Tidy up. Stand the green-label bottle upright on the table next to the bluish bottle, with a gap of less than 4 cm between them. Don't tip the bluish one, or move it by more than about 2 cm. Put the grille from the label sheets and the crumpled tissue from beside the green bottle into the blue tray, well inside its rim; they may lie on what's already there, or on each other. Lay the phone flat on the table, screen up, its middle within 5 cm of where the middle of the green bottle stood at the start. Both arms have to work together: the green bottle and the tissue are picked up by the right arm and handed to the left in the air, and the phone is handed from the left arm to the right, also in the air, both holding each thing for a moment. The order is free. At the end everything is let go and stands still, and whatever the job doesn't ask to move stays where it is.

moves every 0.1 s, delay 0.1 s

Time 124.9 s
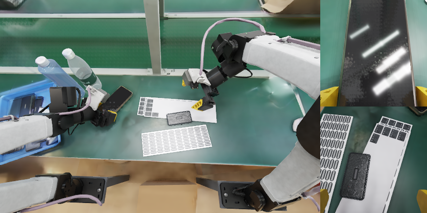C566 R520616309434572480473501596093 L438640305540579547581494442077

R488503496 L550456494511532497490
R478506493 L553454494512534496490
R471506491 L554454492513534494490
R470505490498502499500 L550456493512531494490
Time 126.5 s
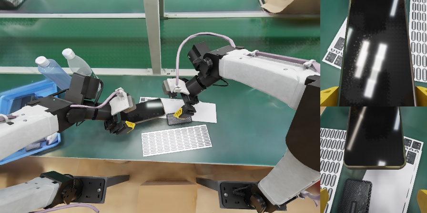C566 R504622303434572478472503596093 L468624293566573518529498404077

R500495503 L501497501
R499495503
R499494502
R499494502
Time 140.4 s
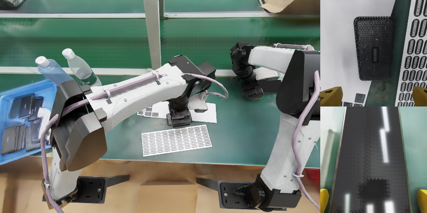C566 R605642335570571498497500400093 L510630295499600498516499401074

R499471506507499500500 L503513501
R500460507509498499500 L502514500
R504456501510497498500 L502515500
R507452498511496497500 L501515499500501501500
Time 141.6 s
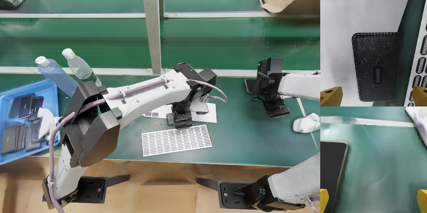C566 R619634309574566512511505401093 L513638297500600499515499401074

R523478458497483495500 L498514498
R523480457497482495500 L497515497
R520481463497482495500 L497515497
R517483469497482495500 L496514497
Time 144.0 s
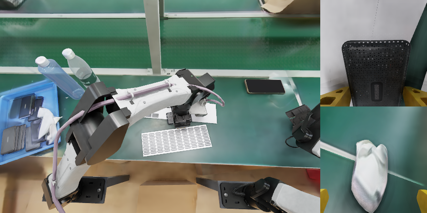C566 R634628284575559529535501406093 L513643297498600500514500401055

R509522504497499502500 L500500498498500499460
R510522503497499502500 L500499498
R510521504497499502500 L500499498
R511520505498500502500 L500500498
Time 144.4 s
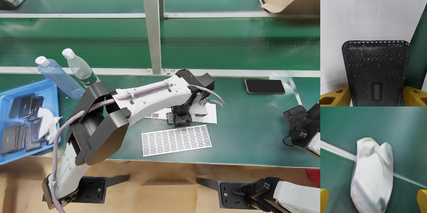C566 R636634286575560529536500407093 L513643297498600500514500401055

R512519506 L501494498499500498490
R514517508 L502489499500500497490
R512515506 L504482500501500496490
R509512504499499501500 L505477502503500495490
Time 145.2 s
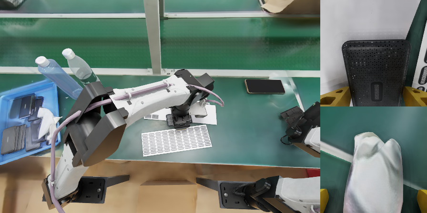C566 R640641288574561529537500407093 L513642295500600497514497401055

R505505502 L508467511508500494490
R505505501 L508465511508500494490
R505504501 L507466511508500494490
R504503501 L507468511508500494490
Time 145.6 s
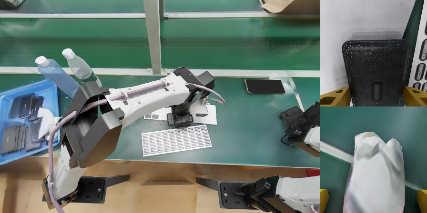C566 R641641289574561529537500407093 L514639295502600498514498401055

R502502501 L506470511507500495490
R501502500 L505473510507500496490
L505475510507500496490
L506476510507500496490
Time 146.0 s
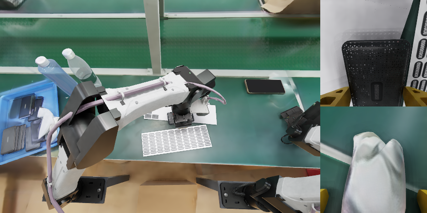C566 R641642289574561529537500407093 L514638296503600499514498401055

L505476510506500496490
L505476510506500496490
L505478510506500496490
L505483508506500497490
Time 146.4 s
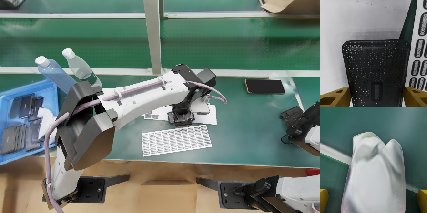C566 R642642289574561529537500407093 L515634296506600501514500401055

L503490506504500499490
L502496505
L501500503
L500503501
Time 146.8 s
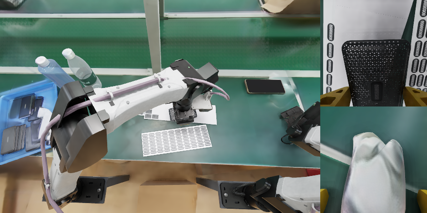C566 R642642289574561529537500407093 L516631298508600504514503401055

L499504499
L499504499
L499504499
L499504499
L499504499
L499504499
L499504499
L499504499
L499504499
L499504499
L499504499
L499504499
L499504499
R500500500500500500460 L488500499
R500500500500500500460 L477496498499498501490
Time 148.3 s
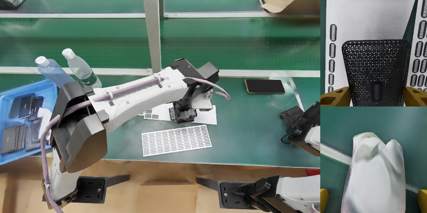C566 R642642289574561529537500407074 L515631298507600504514503401055

R499500499499500500460 L458493494499494500490
R499500500499500500460 L446480497502488497490
R500500500500500500460 L437472498503484495490
R500500500500500500460 L435474497503481495490
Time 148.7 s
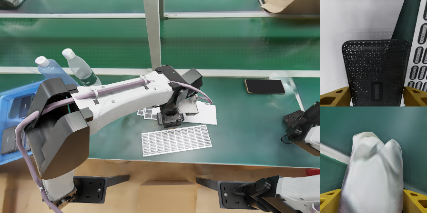C566 R642642289574561529537500407058 L501634294502600501519501402055

L433481494502479497490
L432487492501479498490
L433488492501479498490
L433488493501479498490
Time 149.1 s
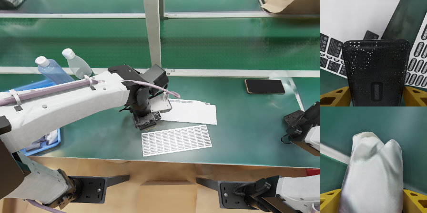C566 R642642289574561529537500407058 L474629291502600502541501409055

L433488492501479497490
L433489491501479498490
L433490490501480498490
L434492489500481498490
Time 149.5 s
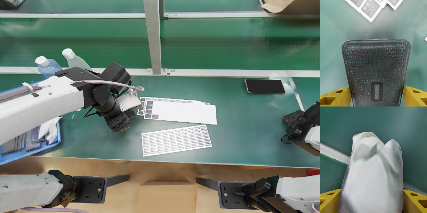C566 R642642289574561529537500407058 L451626290502600503562501421055

L433494489500483498490
L434495489500484498490
L435496489500485498490
L435496490500486498490
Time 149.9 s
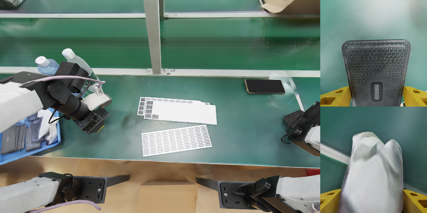C566 R642642289574561529537500407058 L429625287501600503577501437055

L435497491500487498490
L436498492500488499490
L437498494500489499490
L436499496500488499490
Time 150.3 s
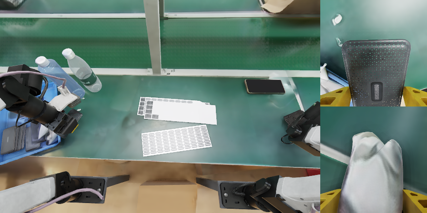C566 R642642289574561529537500407058 L403625284501600500590499457055

L433498499501488499490
L432497498502487500490
L432498497501487500490
L432499496501487501490
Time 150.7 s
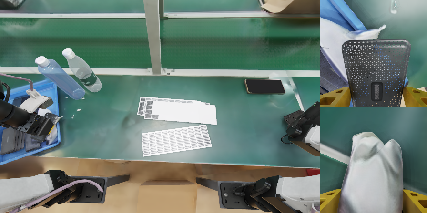C566 R642642289574561529537500407058 L380626281502600498597497476055

L434501495501487501490
L437501494501487502490
L447506496501489502490
L456510497501492502490
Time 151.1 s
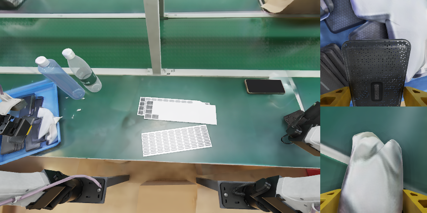C566 R642642289574561529537500407058 L361628279503600498599497490055

L469515499501495502490
L476516500502497502490
L484514501
L488512501
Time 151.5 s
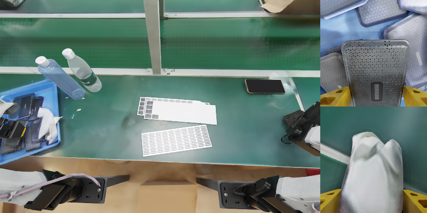C566 R642642289574561529537500407058 L352635278502600498600498496055

L492510501
L495509500
L497506499
L499504499
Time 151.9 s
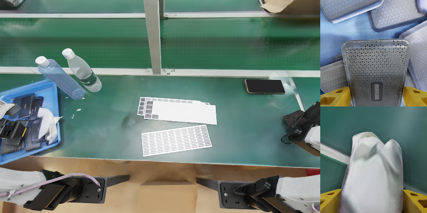C566 R642642289574561529537500407058 L350637279501600499600499496055

L499503498
L499503498
L499503498
L499503499
L501503499
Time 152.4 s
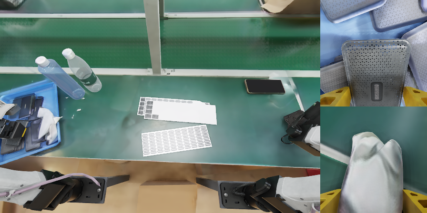C566 R642642289574561529537500407058 L349637278501600499600499496055

L502502499
L502501499
hold
hold
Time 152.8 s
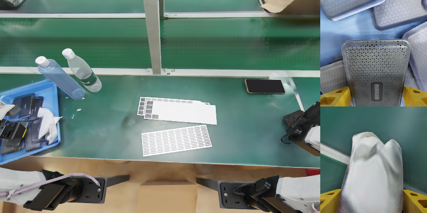C566 R642642289574561529537500407058 L349638278501600499600499497055

hold
hold
L500500501500500500516
L500500501500500500516
L500500501500500500514
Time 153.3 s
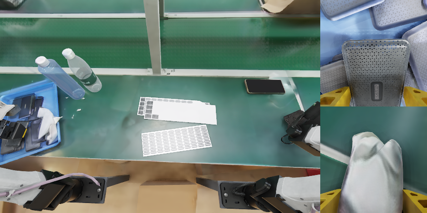C566 R642642289574561529537500407058 L350638278501600499600499497062

hold
hold
hold
R496489499 L501493500
R493479499 L501486500
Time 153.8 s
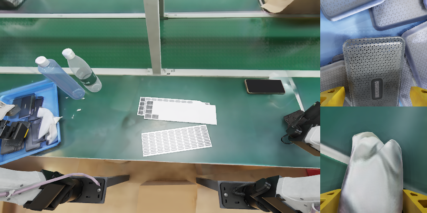C566 R642642289573561529537500407058 L350638278501600499600499497069

R484466499500497500490 L503476502
R479456503503494498490 L502465505502501501500
R468455508506486496490 L503459508505503503525
R459464508505480497490 L505456511507504504525
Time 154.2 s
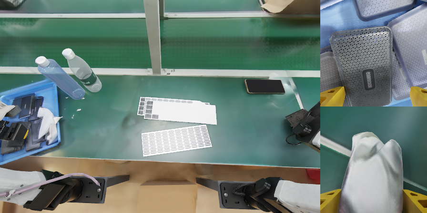C566 R637633288571564530540498408058 L353635276507600496600493497075

R445479504502472499490 L512460512509508502512
R438487504500467500490 L518465514509510500500
R434488506501464500490 L528470515511514498500
R433488508501463500490 L537474515512517496500
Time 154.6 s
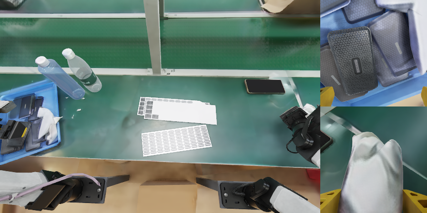C566 R622624288562562548562499422058 L358626277509600501599491491093

R433489508501463501490 L547477513513519494500
R432489507501462501490 L552481512513520492500
R432490506501462501490 L553482512513521491500
R431490506502462501490 L554483511513521491500
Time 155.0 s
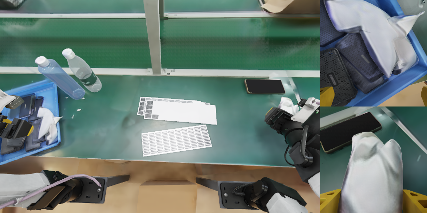C566 R602619290540562567586499450058 L371621281517598509595486472093

R431491505502463501490 L555485510514521491500
R431489505502463501490 L555485510514521491500
R433487504502463501490 L556486509514521490500
R434483505503463501490 L556487508514520490500
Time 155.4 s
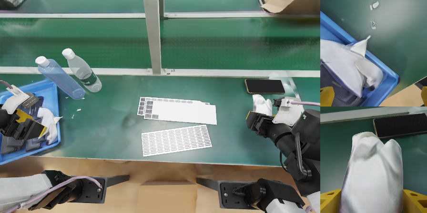C566 R581617290512564576599499485058 L388618283529595515586481452093

R434477506505463501490 L557489506514520490500
R433476506505463502490 L557490505514520489500
R433480504504464502490 L557491504513520489500
R432482502503464502490 L556492504513519489500
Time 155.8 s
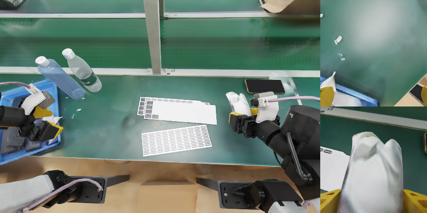C566 R559613292479563575596500527058 L407617285544588517569479431093

R432482501503464502490 L556490505514519489500
R433480501504464503490 L555489506514519489500
R433479501504464503490 L555486507514519488500
R433480500504463503490 L554483507514519488500
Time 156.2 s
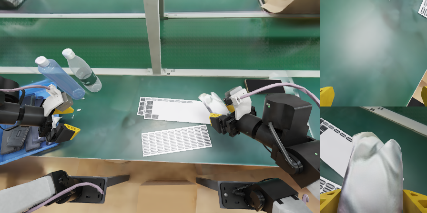C566 R542611293457565563583501556058 L422616286555582516553480417093

R432481498503463504490 L553479507514518487500
R432481497504462504490 L553477508513518487500
R432481496504462505490 L552474508512518487500
R432481495504462505490 L551471509512518487500
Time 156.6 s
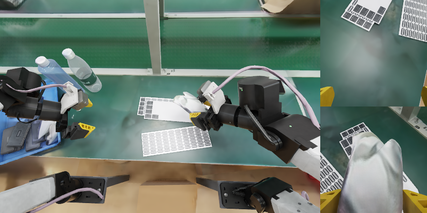C566 R522609294437566542557502582058 L438613288567574512532486406093

R432481494503462505490 L549470512511515488500
R433482493503461505490 L549471515511513489500
R439483492503464505490 L547476512507510490500
R445483491503467506490 L546480508503507492500
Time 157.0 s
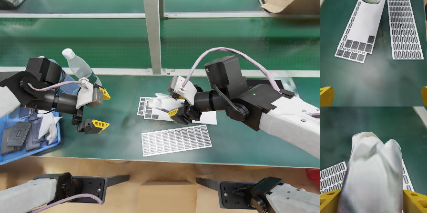C566 R502607295426566516524503597058 L454607291575566507512497401093

R456484491503473506490 L540484506501503494500
R464485492503477506490 L535486505499501495500
R476487492502485506490 L527489503497499496500
R484489492502490506490 L523491502497498497500
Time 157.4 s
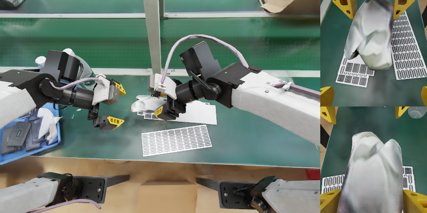C566 R490605295424565498500503600058 L466605293578562505505501400093

R490491491500493505490 L519493502497498498500
R492492492500495504490 L516495500497498499500
R492492493500496504490 L513497500497498500500
R493493493499496503490 L511498500
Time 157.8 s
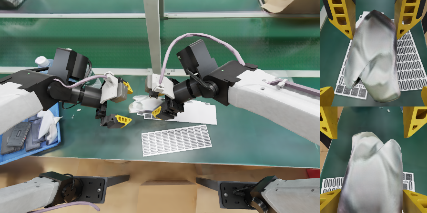C566 R488604295423564496496501600058 L472604294580560504505500400093

R494493494499497503490 L509499500
R496494497500498502490 L508499500
R498498498 L506499500
L504499500
